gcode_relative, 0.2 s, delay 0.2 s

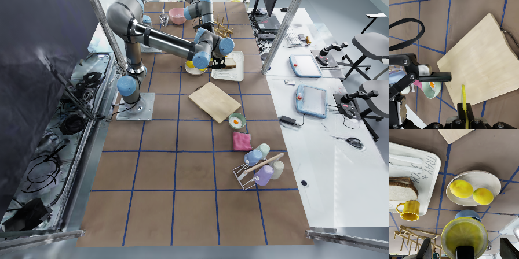R 541 -156 276, -13 70 -71, -98 -18 1, 81. L 536 -131 279, 13 -69 -71, -12 70 -71, 4. Camera 423 -1126 1010, 1 49 -87, 100 0 1

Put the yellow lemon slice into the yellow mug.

T1 G91 G1 X1.4 Y-7.9 Z7.3 A0.0 B0.0 C0.0 S80.1
T2 G91 G1 X0.0 Y0.0 Z0.0 A0.0 B0.0 C0.0 S0.2
